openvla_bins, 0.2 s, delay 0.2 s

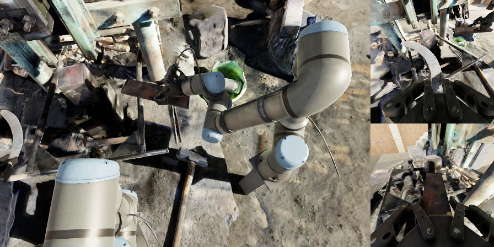R -132 -142 1011, -80 2 60, 27 -88 39, 73. L -603 124 808, 23 -36 90, 95 28 -13, 27. Camera 1520, 0 -42 -91

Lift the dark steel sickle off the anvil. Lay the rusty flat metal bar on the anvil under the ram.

84 130 118 129 130 139 181 128 128 128 128 128 128 0
